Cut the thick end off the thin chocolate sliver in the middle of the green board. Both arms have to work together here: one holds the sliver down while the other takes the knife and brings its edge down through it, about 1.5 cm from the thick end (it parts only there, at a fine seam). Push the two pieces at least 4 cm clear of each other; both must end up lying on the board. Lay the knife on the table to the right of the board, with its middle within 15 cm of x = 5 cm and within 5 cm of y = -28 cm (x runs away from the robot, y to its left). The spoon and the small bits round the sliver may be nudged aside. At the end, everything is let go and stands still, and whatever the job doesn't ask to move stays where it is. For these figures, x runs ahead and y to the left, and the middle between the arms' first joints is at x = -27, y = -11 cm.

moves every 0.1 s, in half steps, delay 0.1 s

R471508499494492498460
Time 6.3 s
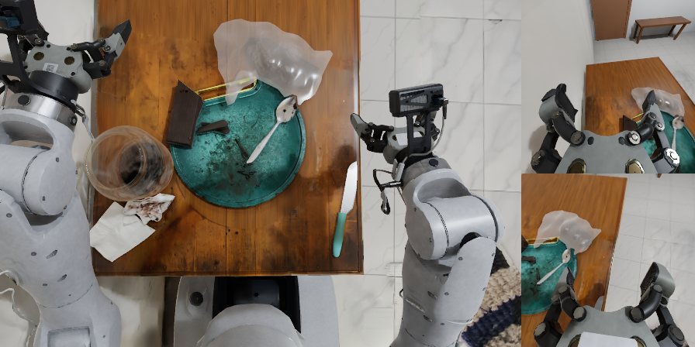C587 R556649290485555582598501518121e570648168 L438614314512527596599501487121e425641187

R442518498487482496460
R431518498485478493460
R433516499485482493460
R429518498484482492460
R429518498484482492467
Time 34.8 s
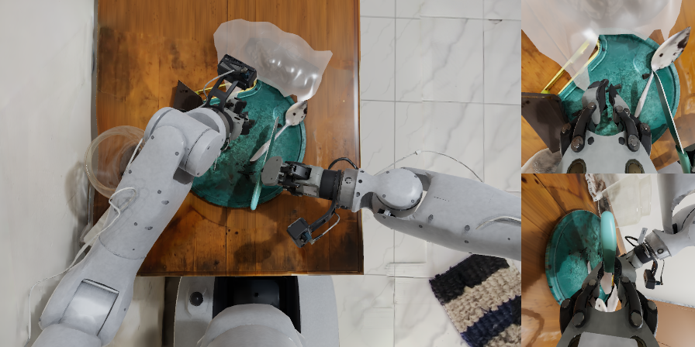C587 R501664258408536516471411536018e609584224 L492682292532587538586490451000e430637202

R531484496501492465490
R535488497501492465490
R539492498501492465490e516458482
R541494497501490465490e514464484
R543498497501492466490
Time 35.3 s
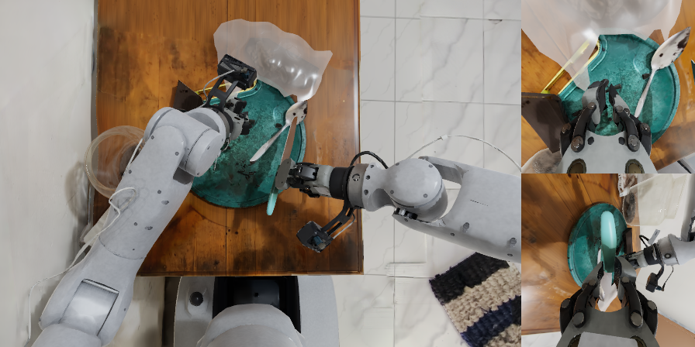C587 R511662256425566508439427532018e612570222 L492682292532587538586490451000e430637202

R545502498501492465490
R547510497501492465490
R547512497501490465490
R548518495501490465490
R546520496501490465490
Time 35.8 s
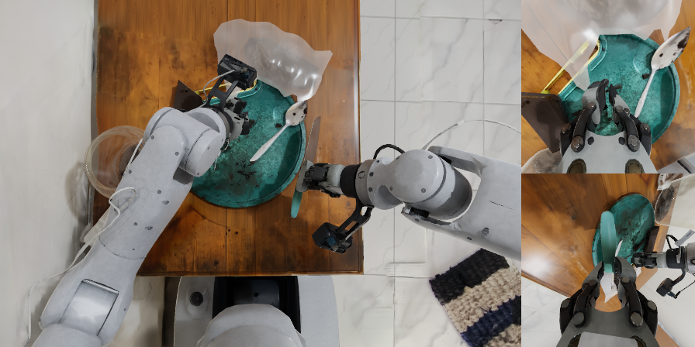C587 R522665255446584504419447527018e610563222 L492682292532587538586490451000e430637202

R546526496500492462490
R545528498500492462490
R540532499500490462490
R539536502500490462490
R534540501499490464490e448502537
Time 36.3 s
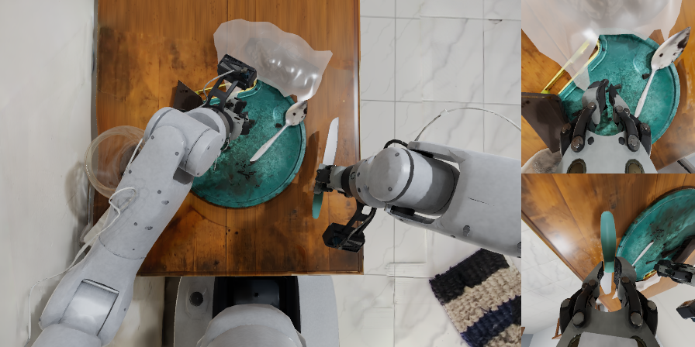C587 R533672254476597501405476520017e601558228 L492682292532587538586490451000e430637202

R532544500497492463490e440506541
R518542502499494472490
R509538503499494483490
R510534501499496489490
R512528502499498489490
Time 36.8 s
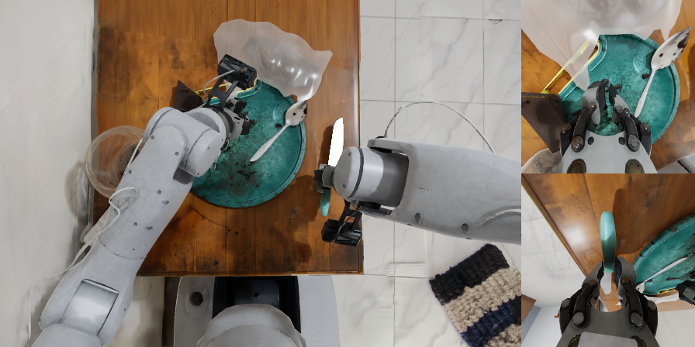C587 R537682255496600500401496515017e590559235 L492682292532587538586490451000e430637202

R510522501499500491490e463496515
R506514500500500494490e467490512
R505510504
R501512503
R502516501
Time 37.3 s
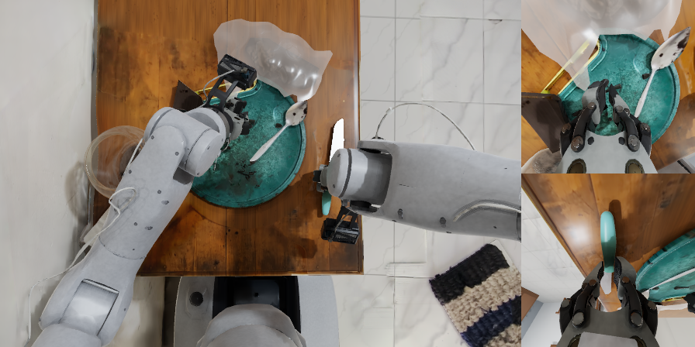C587 R538685255500600500401500514017e585560237 L492682292532587538586490451000e430637202

R502518501
R502512501e484498505
R502506501e486494504
hold
hold
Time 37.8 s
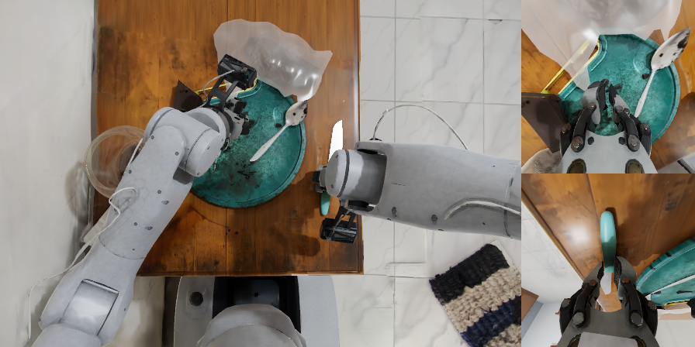C587 R538688255500600500401500514017e583561238 L492682292532587538586490451000e430637202

hold
R501500503500500500517
R502500501500500500517
R500500500500500500514
hold
hold
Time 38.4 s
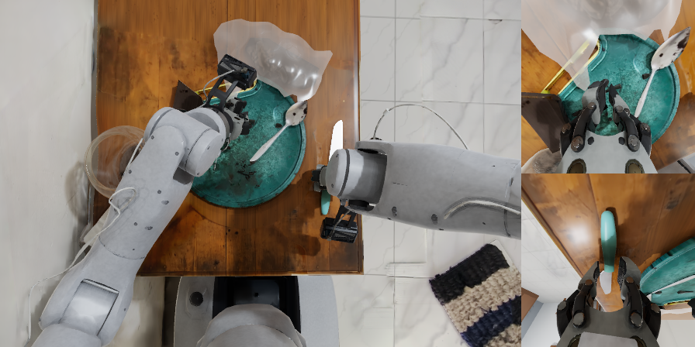C587 R539688255500600500401500514032e583559238 L492682292532587538586490451000e431637201

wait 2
R500466500 L506478500504488499524
R500430500 L510456501507476498524
R501410503 L522444499510474495518
R501410504 L522446497510474495500
R501446503 L516468495505486497500
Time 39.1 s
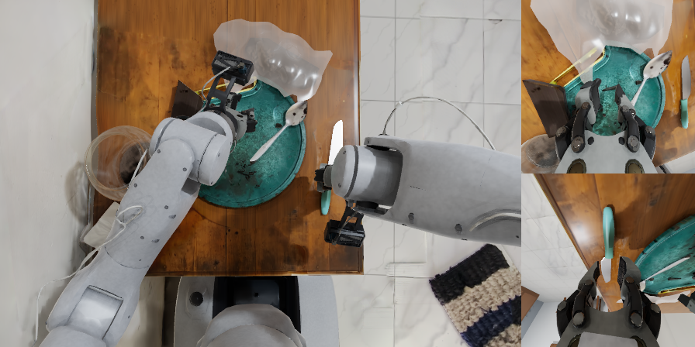C587 R538673255500600499401500514032e585551235 L493672292524584549595490469023e433638200

R501480503e494478492 L510490495e497498503
R503498497e492490499 Le492498504
hold
hold
hold
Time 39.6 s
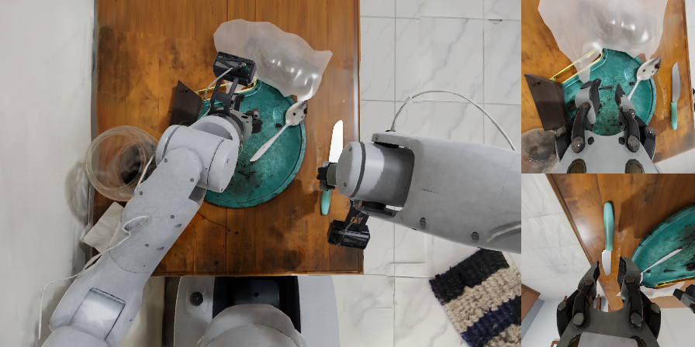C587 R539670255500600500401500514032e586547232 L495671292525584549595490470023e433638199

hold
hold
hold
hold
hold
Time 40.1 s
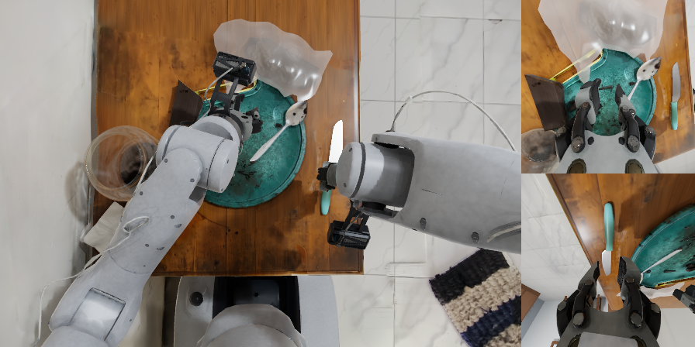C587 R539670255500600500401500514032e586547232 L495671292525584549595490470023e433638199

hold
hold
hold
hold
hold
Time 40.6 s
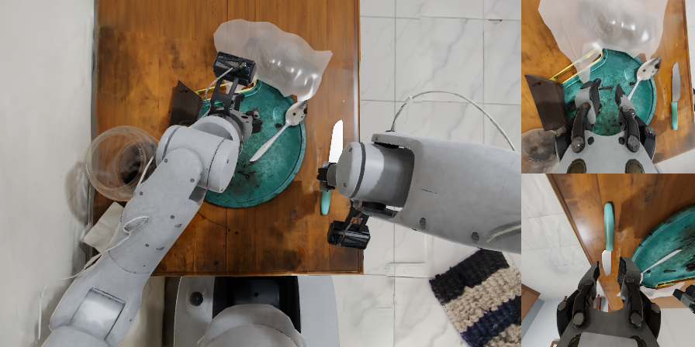C587 R539670255500600500401500514032e586547232 L495671292524584549595490470023e433638199

done
